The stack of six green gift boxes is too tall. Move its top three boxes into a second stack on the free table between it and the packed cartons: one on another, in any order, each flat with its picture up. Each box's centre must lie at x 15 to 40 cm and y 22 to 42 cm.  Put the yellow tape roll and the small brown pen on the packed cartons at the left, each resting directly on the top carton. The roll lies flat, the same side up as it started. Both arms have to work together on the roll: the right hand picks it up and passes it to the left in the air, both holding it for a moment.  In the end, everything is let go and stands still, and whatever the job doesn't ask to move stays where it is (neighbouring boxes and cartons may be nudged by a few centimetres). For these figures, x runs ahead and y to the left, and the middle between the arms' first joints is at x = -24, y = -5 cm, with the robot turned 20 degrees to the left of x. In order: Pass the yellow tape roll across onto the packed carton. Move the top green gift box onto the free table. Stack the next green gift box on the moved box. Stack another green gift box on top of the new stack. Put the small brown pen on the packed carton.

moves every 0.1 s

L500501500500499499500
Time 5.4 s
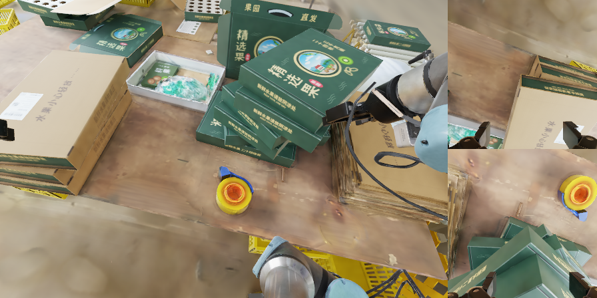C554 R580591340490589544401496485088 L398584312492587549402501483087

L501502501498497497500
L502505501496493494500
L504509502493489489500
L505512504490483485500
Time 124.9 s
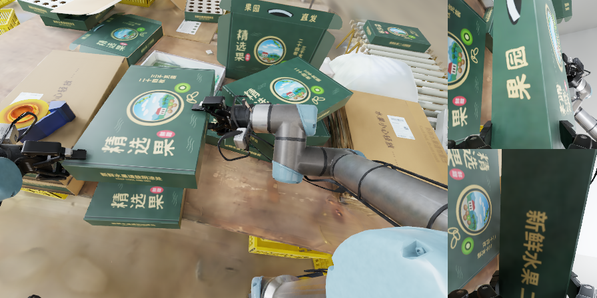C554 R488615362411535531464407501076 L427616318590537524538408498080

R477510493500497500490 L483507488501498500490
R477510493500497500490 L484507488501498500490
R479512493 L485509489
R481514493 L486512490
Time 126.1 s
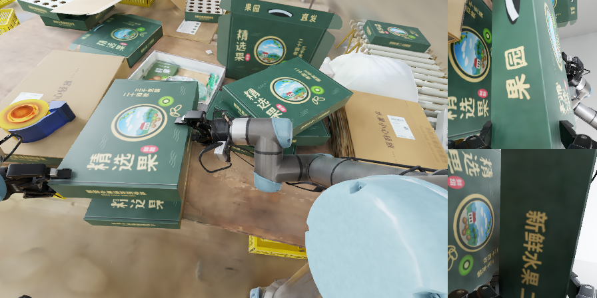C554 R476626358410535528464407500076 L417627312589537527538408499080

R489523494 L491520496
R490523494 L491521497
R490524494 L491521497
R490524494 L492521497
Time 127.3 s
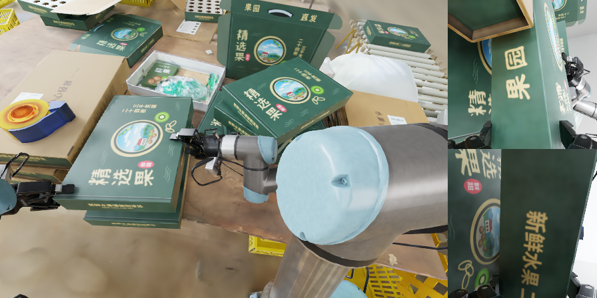C554 R470643356410535528464407500076 L412644309589537527538408499080

R496526497 L498523501
R496525497 L498522501
R497519497 L498517501
R497518497 L499516501
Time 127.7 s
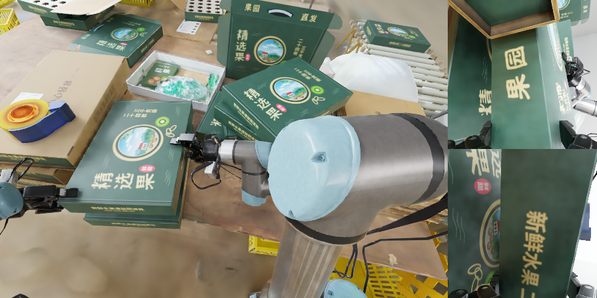C554 R470648356410535528464407500076 L411649309589537527538408499080

R497517497 L499515501
R497517497 L499515501
R497517498 L499514501
R497516498 L499513501
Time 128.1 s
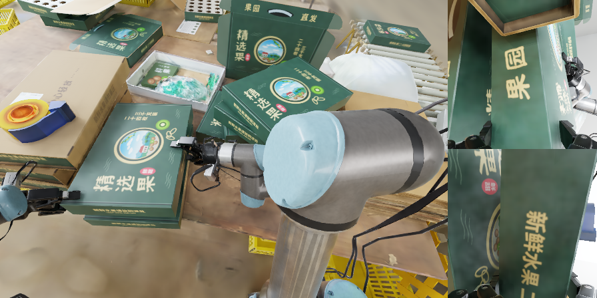C554 R470652355410535528464407500076 L411653309589537527538408499080

R497515498 L500512501
R498513498 L500511501
R498512498 L500510502
R498511498 L500509502
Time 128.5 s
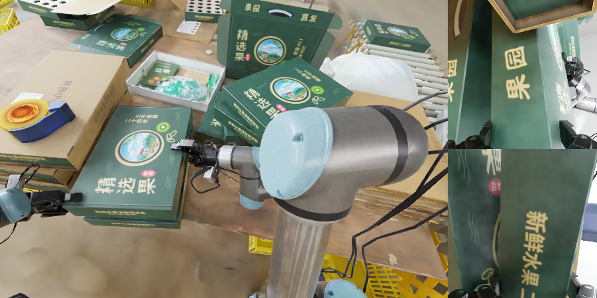C554 R469656355410535528464407500076 L411656309589537527538408499080

R498510498 L500508502
R498509498 L500507502
R498508498 L500506502
R498507498 L500505501
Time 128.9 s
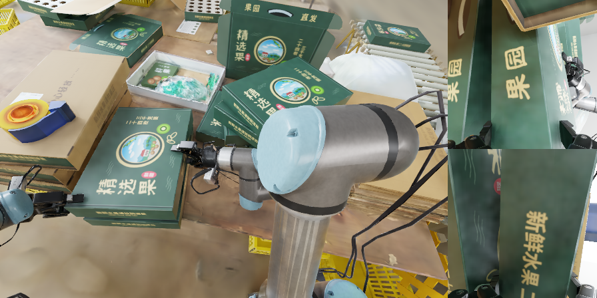C554 R469657356410535528464407500076 L411658309589537527538408499080

R498507498 L500504501
R497506498 L500504501
R498506498 L500503501
R498505498 L500503502
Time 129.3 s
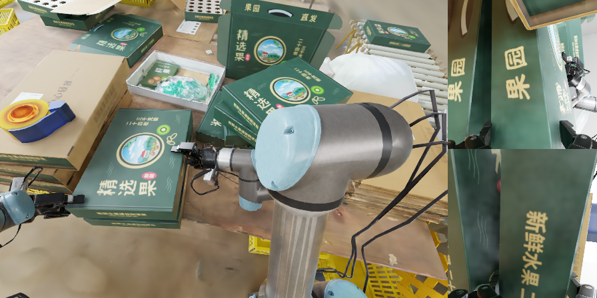C554 R469659355410535528464407500076 L411660309589537527538408499080

R498505498 L500502502
R498505498 L500502502
R498505498 L500502502
R498505498 L500502502
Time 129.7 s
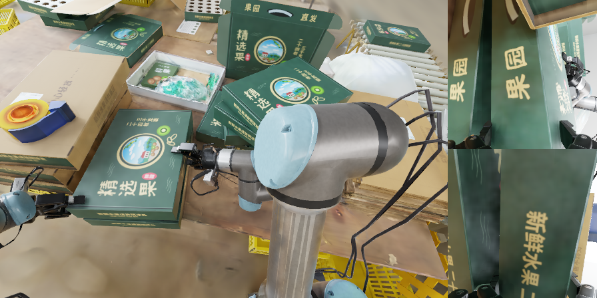C554 R469660356410535528464407500076 L410661309589537527538408499080

R498505498 L500502502
R498505498 L500502501
R498505497 L500503501
R498505497 L500503501
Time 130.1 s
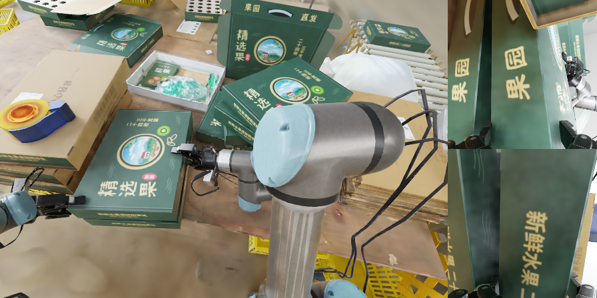C554 R469661356410534528464407500076 L410662309589537527539408499080

R498505497 L500502501
R498504498
R498503498
R499503498
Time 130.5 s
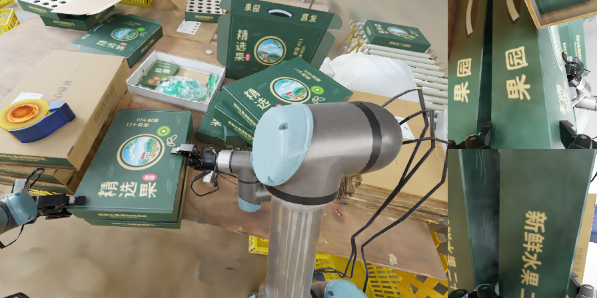C554 R469661355410534528464407500076 L410662309589537527539408498080

R499502498 L501498501
R499502498 L501498501
R499502498 L501498501
R499502498 L501498501
R499502498 L501498501
R499502498 L501498501
R499502498 L501498501
R499502498 L501498501
R499502498 L501498501
R499502498 L500498501
R499502498 L498498500
R499502498 L494498498500500499514
R499502498 L490497497500500499507
R499502498 L485497496501500500508
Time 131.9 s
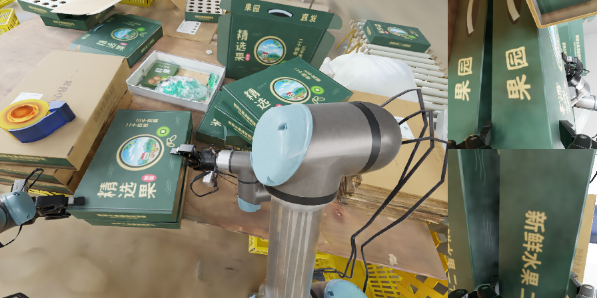C554 R468661355410534527464407500076 L409662309589536527538407499080

L481496494501500500508
R501502501 L483497495501500500507
R502502501 L484496495
R504501501500500499460 L485496495
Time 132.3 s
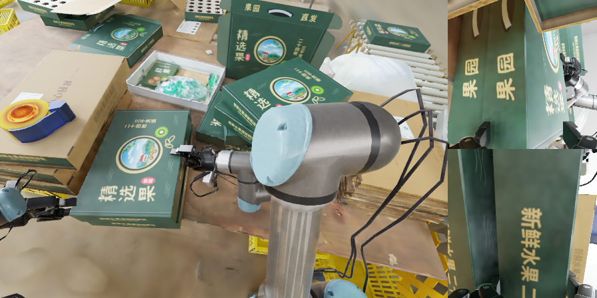C554 R468662355410534527464407500074 L405662307589536527538407498087

R509501501500500499514 L485496495
R514501501500500499514 L486496495
R519499501500500500514 L488496496
R522498501501500500514 L490496497
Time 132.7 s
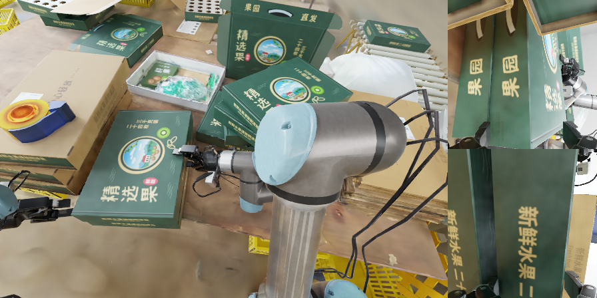C554 R471662355410535527463407500083 L402661306589536527538407498087

R521498500500500500510 L492497498
R500500500 L500500500
L500500500
R496499500
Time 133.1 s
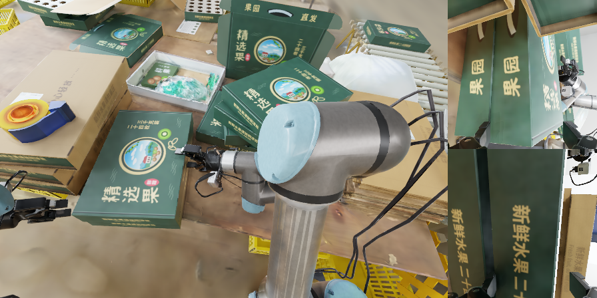C554 R472662355410535527463407500088 L401661306589536527538407498087

R496499500
R497500500
hold
hold
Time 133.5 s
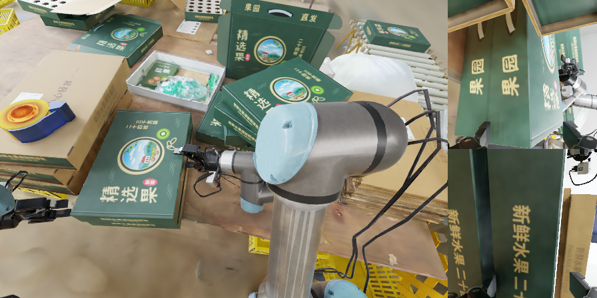C554 R471662355410535527463407500088 L401661306589536527538407498087

hold
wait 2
R507499500 L498499500
R512497500 L497499499
R518496500 L495499499
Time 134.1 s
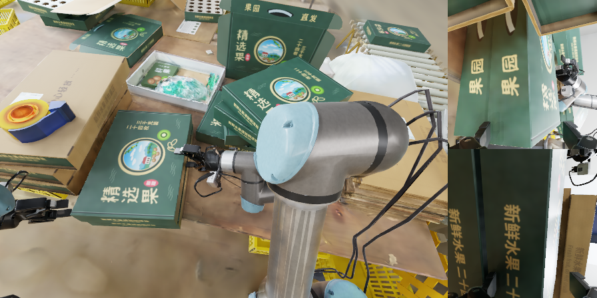C554 R472662355410535527464407499088 L401661306589536527538407498087

R520495501 L494498499
R522496500 L493498499
R523495500 L493498499
R521496500 L494499499
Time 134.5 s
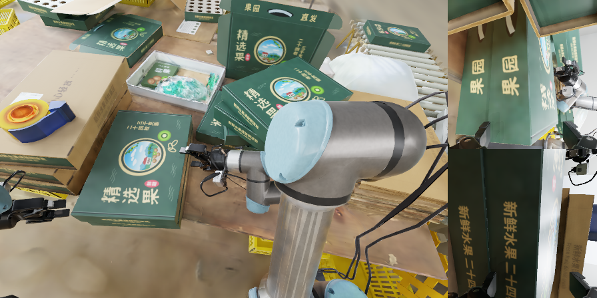C554 R477661355410535527464407499088 L400660305589536527538407498087

R520495500 L497494501
R519495499 L499489504
R518494498500501500500 L502485507
R517494498 L504481509
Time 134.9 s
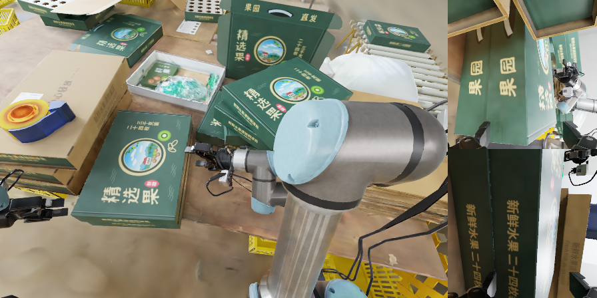C554 R481659355410535527464407499088 L400659306589536527538407498087

R517493497500502500500 L505479511
R517493497 L505478511
R517493497 L506478511
R517493497500502500500 L506478511
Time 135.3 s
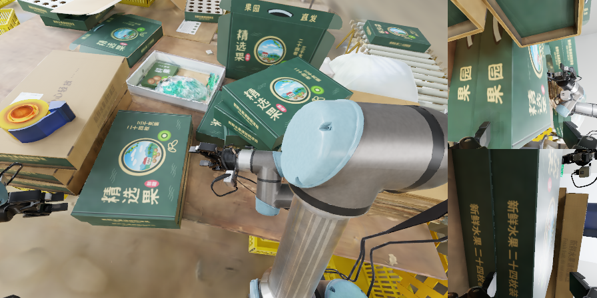C554 R485657354411535528464407499088 L401653308589536527538407498087

R514495498 L504482509
R514495498 L504482509
R514495498499502500500 L504482509
R515495498 L505480510
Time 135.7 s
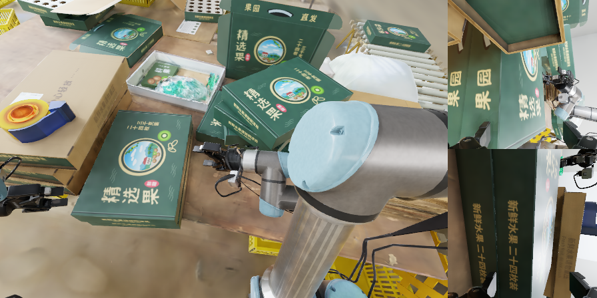C554 R488656354411535529464407499088 L402649310589536527538407498087

R516494497 L506479510
R516494497499502500500 L506478511
R517493497 L506478511
R517493497500503500500 L506477511
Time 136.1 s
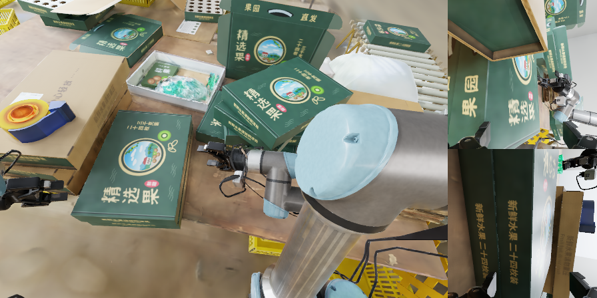C554 R492654353411535530464407500088 L404644313589536527538407498087

R517493497 L506477511
R513495498 L504482509
R513495498 L505482509
R514495498 L505482510
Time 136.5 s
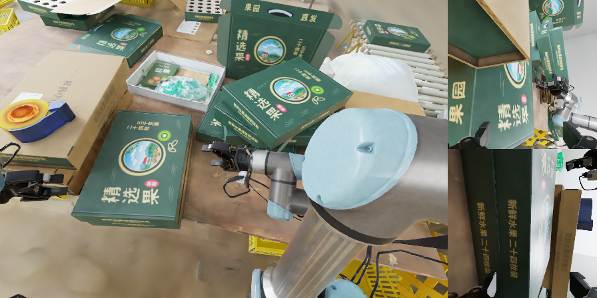C554 R496652353412534532464407500088 L405639315589536527538407498087

R515495497499502500500 L506481511
R516494497 L507480512
R516494497 L508479512
R517494497 L508479513500501500500
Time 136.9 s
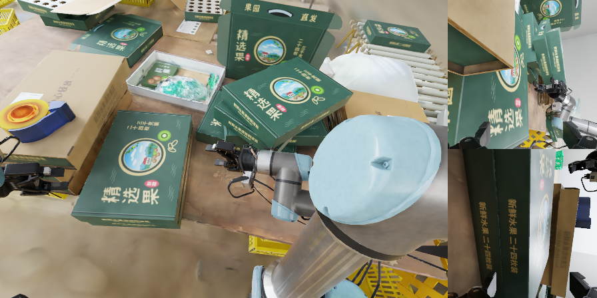C554 R499651352412534533464407501088 L407636317589536527538407498087

R517493497499502500500 L508479513
R517493497 L508479513
R513495497 L506483510
R513495497499502500500 L507484511
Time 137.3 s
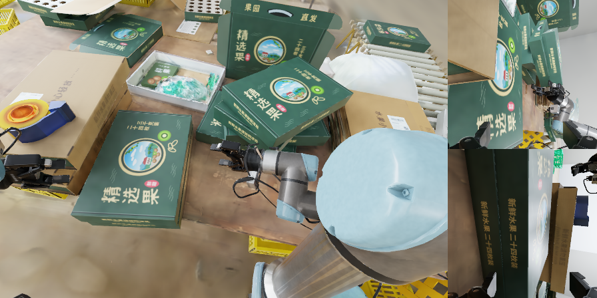C554 R503649351412535534464407502088 L409630320590536527538407498087

R513495497 L508485511
R515495497500502500500 L510485513501501500500
R516494497 L511485514
R516494497500502500500 L512484515
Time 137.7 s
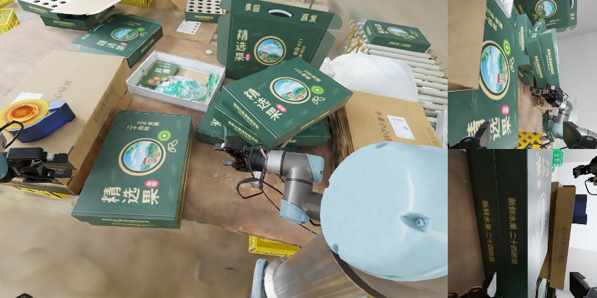C554 R506648351413534535464407502088 L411627323590536526537407498087

R517494497 L512484516501502500500
R517494497499502500500 L512484516
R517494497 L512484516
R513495497 L509487513
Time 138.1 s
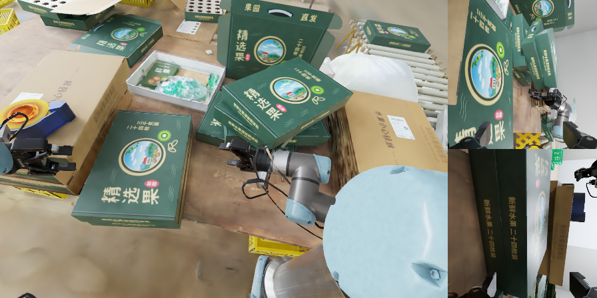C554 R510646350413534536464407502088 L414624326590535525537407497087

R513495498499502500500 L511489513
R513496498 L512491514500501500500
R515495498499503500500 L514491515500502499500
R516495498499503500500 L515491516
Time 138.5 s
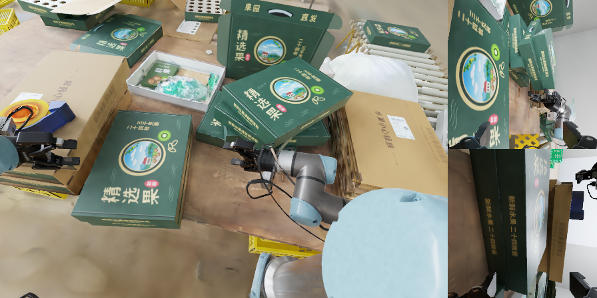C554 R513644350414535537464407503088 L417621330590535524537407496087

R517495498499503500500 L515492517
R517495498500503500500 L516492518501502499500
R517495498500503500500 L516493518
R517495498500503500500 L516493518501502499500
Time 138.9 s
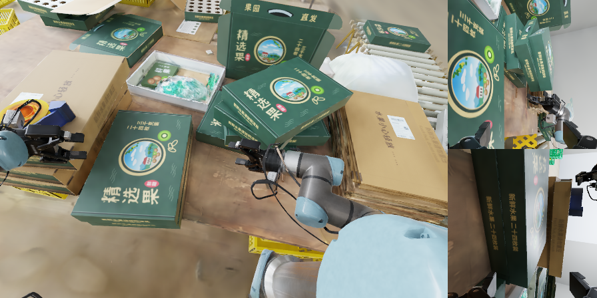C554 R517643350415535539464407504088 L421619334591534523536407495087

R513496498 L513494514
R513496498 L513496514
R513496498499503500500 L514497515500502500500
R515495499499503500500 L515498516
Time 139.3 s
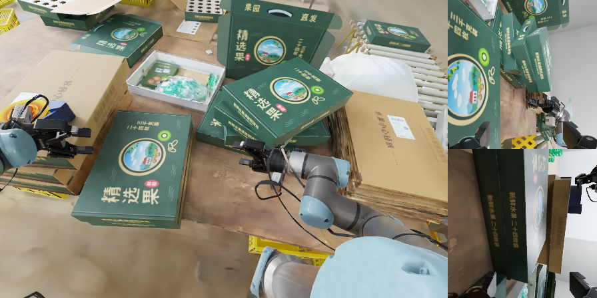C554 R520642349416535541464407505088 L425618337592534522536407495087

R516495500499503500500 L516499517500503500500
R517495500499503500500 L517499517
R518495500499503500500 L517500518501503499500
R518495500499503500500 L518500518501503499500
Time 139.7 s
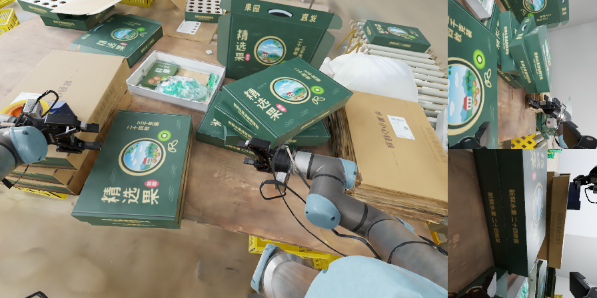C554 R524640349417535543464407506088 L429618341592534520535407494087

R518495499499504500500 L518500518501503499500
R514496499 L514500514
R514496500500503500500 L514500514
R514496500500503500500 L514500514500502499500
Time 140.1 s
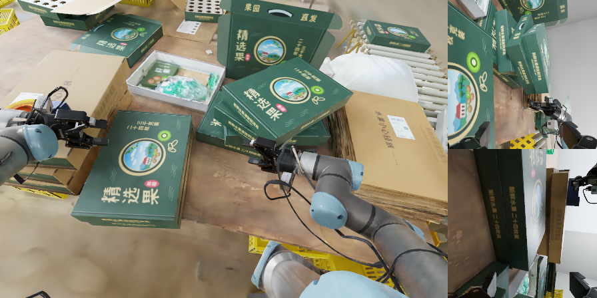C554 R528639349418535545465407507088 L433618344593533518535406492087

R516496500500503500500 L516501516
R517496500499503500500 L517501517500502499500
R517496501499504500500 L517501517501502499500
R517496501499504500500 L518501518501503499500
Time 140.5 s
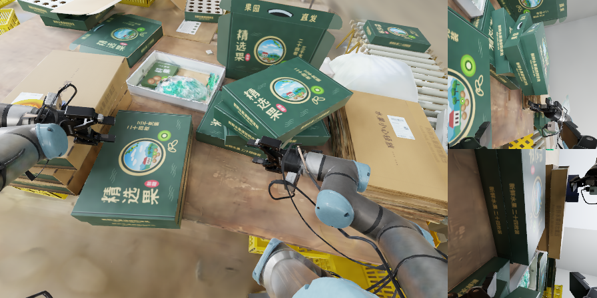C554 R532638350419534547465407508088 L437619348593532517534406492087

R517496501499504500500 L518501518
R518495501499504500500 L518502518
R514496500500503499500 L514501514
R514497500500503499500 L514502514500502499500
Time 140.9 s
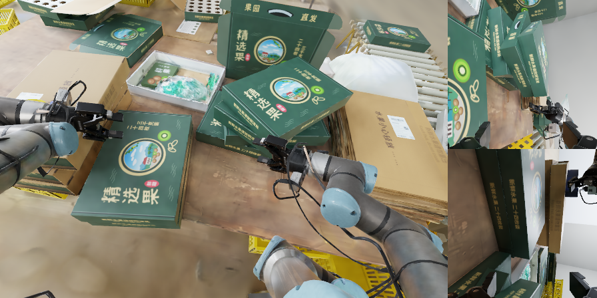C554 R536636350420535550465407509088 L441619352594531515533406491087

R515497501500503499500 L514501514
R516497502499504500500 L516502516501503499500
R517497502499504500500 L517502517
R517497502499505500500 L518502518501503499500
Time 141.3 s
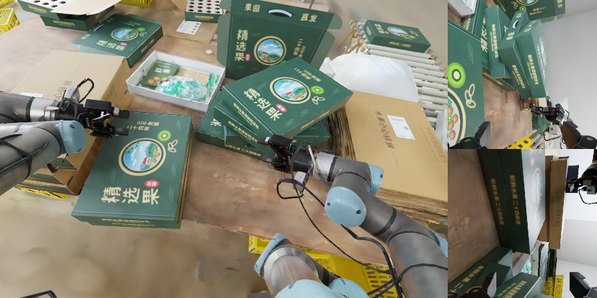C554 R539635350422535552465407510088 L444619355594531514532406490087

R518497502499505500500 L518502518
R518496502499505500500 L518502518500503499500
R518496502499504500500 L518502518
R514497502499503500500 L514501514
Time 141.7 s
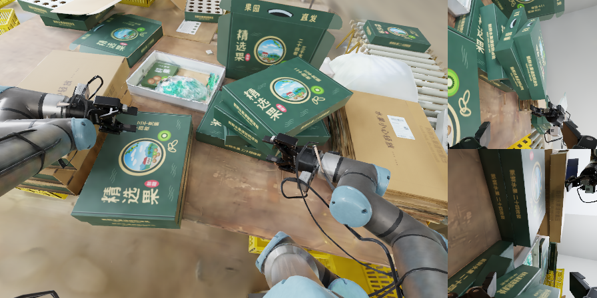C554 R543634351424535555466407512088 L449620359595530512531406489087

R514498502500503500500 L514501514500502500500
R514498503500504500500 L514502515501502500500
R515498504500504500500 L515502516
R516498505499505500500 L516503518501502499500
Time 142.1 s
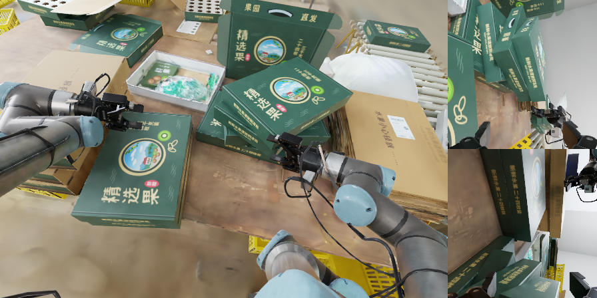C554 R547633352426535557466407513088 L452620362595530510531406488087

R517498505499505500500 L517503518501503499500
R517497506499505500500 L517503518501503499500
R518497506499505500500 L517502518500503499500
R518498506499505500500 L517502519
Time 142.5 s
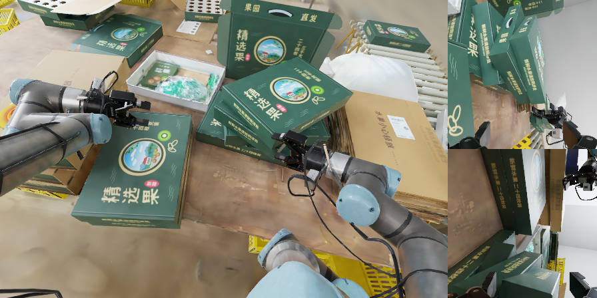C554 R551633353428535560466407514088 L456621366595529508530405487087

R514498504500504500500 L513502515
R514499505500504500500 L513502515500502499500
R514499505500504500500 L514503515
R514499506499504500500 L515503517501502499500
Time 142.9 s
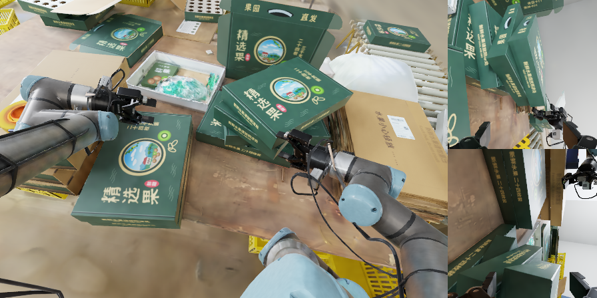C554 R554632354430535562467407515088 L460621370596528507529405487087

R515499507499504500500 L516503518
R516499508499505500500 L516503519501503499500
R517499508499505500500 L516503519
R517499508499505500500 L517503519501503499500
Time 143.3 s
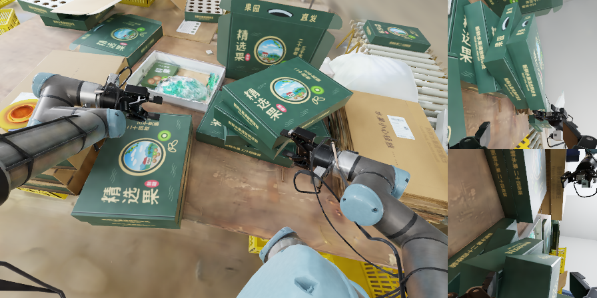C554 R558632356433536565467407517088 L464622374596527505528405485087

R517499508499505501500 L517504519
R513500506499504501500 L513503515
R513500507500504501500 L513503515500502500500
R513500507500504500500 L513503516500502499500
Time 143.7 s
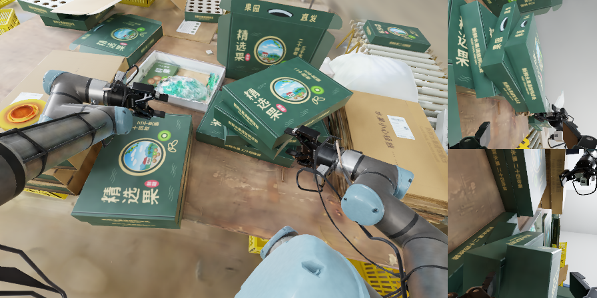C554 R561631358435535567468407518088 L467622378596527503527405484087

R514500508500504500500 L514503517
R514501509499505500500 L515504518500503499500
R515501509499505501500 L516504519
R515501510499505501500 L516504519
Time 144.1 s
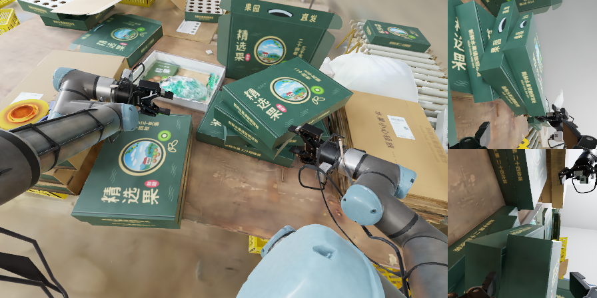C554 R565631360437535569468407519088 L471623382597526501526405484087

R515501510499505501500 L516504520501503499500
R515501510499505501500 L516504520
R512502507499504500500 L513503516
R512502508499504500500 L513504516
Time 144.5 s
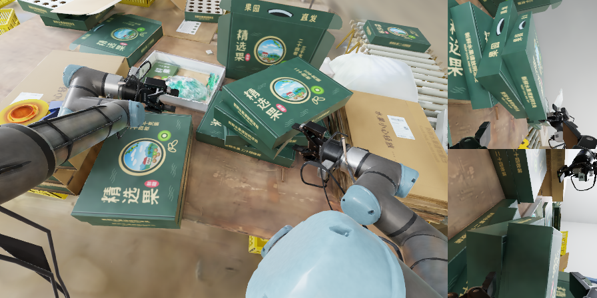C554 R568631363440535572469407520088 L475624386597525500525405483087

R512502508499504500500 L513504516500502500500
R513502509499504500500 L513504517500502499500
R514502510499505501500 L514504518500503499500
R514503510499505501500 L515504519
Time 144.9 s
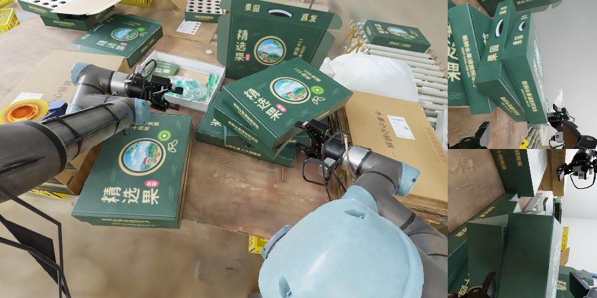C554 R571630365442536574470407521088 L478625390597525498524405482087

R514503511499505501500 L515505520501503499500
R514503511499505500500 L516505520
R515503511499505500500 L516505520501503499500
R511502508499504500500 L512504516
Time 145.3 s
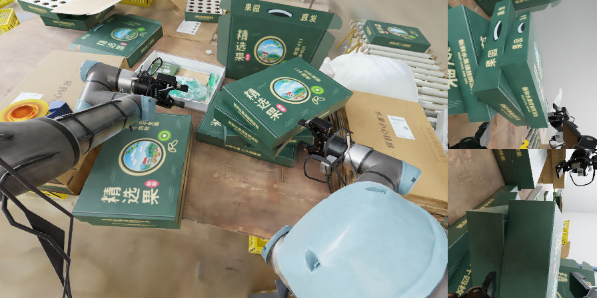C554 R574631368445536576471407523088 L481626394597524496523405481087

R511502508499504500500 L512504516
R511502508499504500500 L512504516
R512502509499504500500 L513504517500502500500
R513502510500505500500 L515504518
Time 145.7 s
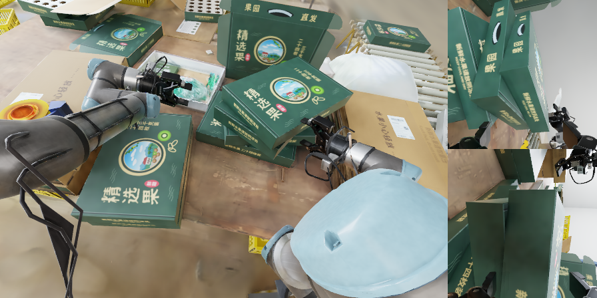C554 R577631370448536577472407524088 L484626398597524495522404481087

R514502511500505501500 L515505519500503499500
R514502511500505501500 L516505519
R514502511499505501500 L516505520500503499500
R515502512499505500500 L516505520
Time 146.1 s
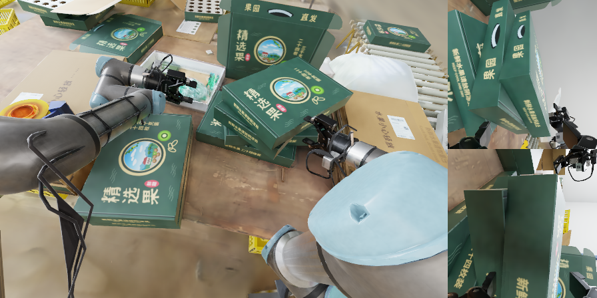C554 R581631372451535580473407525088 L488627402597523493521404480087

R512501509499504500500 L512504516
R512501509499504500500 L512504516501502499500
R512501509499504500500 L512504516
R512502510499504500500 L513505517501502499500
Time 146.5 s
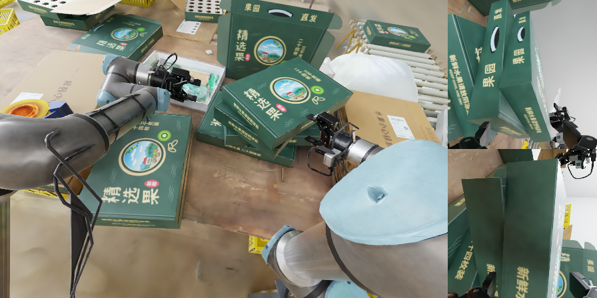C554 R584631374454536581474407526088 L491628406597522491520404479087

R513502511499504500500 L514505518
R514502511499505500500 L515505519500503499500
R514502511499505500500 L515505519
R515502511499505500500 L516505520500503499500
